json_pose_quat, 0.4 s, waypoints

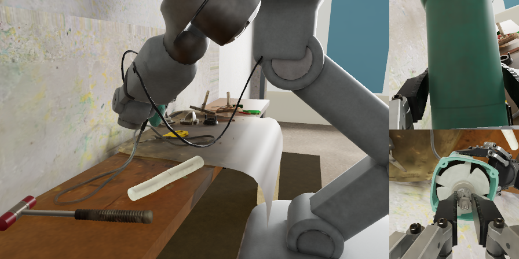R 347 -53 295, 13 58 -81, -46 75 47, 17. L 365 5 202, 21 -98 -4, -94 -19 -30, 65. Camera -55 929 325, 31 -92 -25, -95 -32 0
{"right": {"position": [0.347, -0.053, 0.295], "rotation": [0.132, -0.211, 0.927, 0.282], "gripper": 0.017}, "left": {"position": [0.365, 0.005, 0.202], "rotation": [0.350, 0.487, -0.533, 0.597], "gripper": 0.065}}

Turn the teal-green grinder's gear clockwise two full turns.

{"right": {"position": [0.349, -0.053, 0.294], "rotation": [0.033, 0.111, 0.944, 0.308], "gripper": 0.012}, "left": {"position": [0.365, 0.006, 0.202], "rotation": [0.348, 0.489, -0.531, 0.598], "gripper": 0.024}}
